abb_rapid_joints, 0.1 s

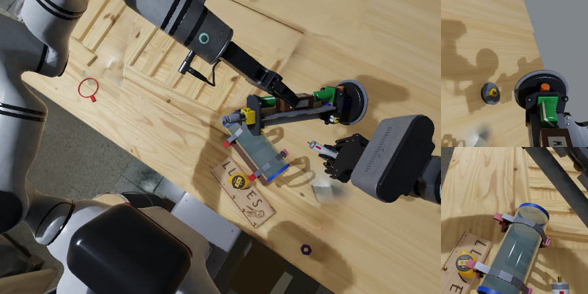R joints 66 52 -104 -59 -68 -103 111, 386 -197 299, 10 47 -88, 99 5 14, 15. L joints -83 -70 101 62 67 77 -218, 401 -71 399, 12 -81 -57, -29 -58 76, 30. Camera 228 -95 763, 11 19 -97, 54 -84 -10
T_ROB_R: MoveAbsJ [65.7,51.7,-104.3,-58.6,-67.6,-103.1,110.6], vmax, fine, tool0;
T_ROB_R: g_MoveTo 15.1;
T_ROB_L: MoveAbsJ [-83.0,-70.1,101.5,62.4,66.9,77.3,-217.7], vmax, fine, tool0;
T_ROB_L: g_MoveTo 29.6;

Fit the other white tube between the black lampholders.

T_ROB_R: MoveAbsJ [69.3,51.1,-101.8,-55.5,-66.3,-106.9,107.1], vmax, fine, tool0;
T_ROB_R: g_MoveTo 0.0;
T_ROB_L: g_MoveTo 0.0;
